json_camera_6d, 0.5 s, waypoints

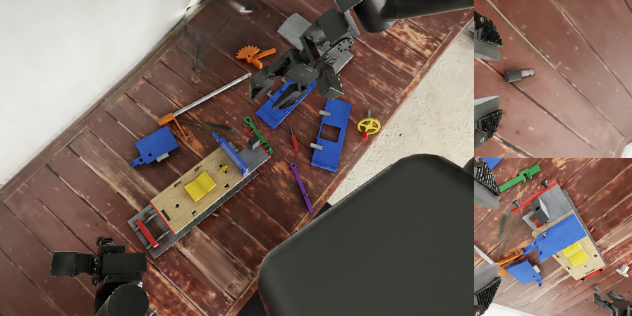R 67 -142 813, -58 53 62, -79 -16 -59, 69. L -379 280 842, -56 22 80, 1 -96 27, 46. Camera 953, 0 -27 -96
{"right": {"position": [0.067, -0.142, 0.813], "rotation": [0.216, 0.833, -0.509, -0.789, -0.159, -0.593], "gripper": 0.069}, "left": {"position": [-0.379, 0.280, 0.842], "rotation": [-0.829, -0.160, -0.535, 0.008, -0.961, 0.275], "gripper": 0.046}}

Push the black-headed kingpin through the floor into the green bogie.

{"right": {"position": [0.067, -0.142, 0.813], "rotation": [0.216, 0.833, -0.509, -0.789, -0.159, -0.594], "gripper": 0.070}, "left": {"position": [-0.380, 0.280, 0.844], "rotation": [-0.825, -0.012, -0.565, -0.167, -0.950, 0.264], "gripper": 0.046}}
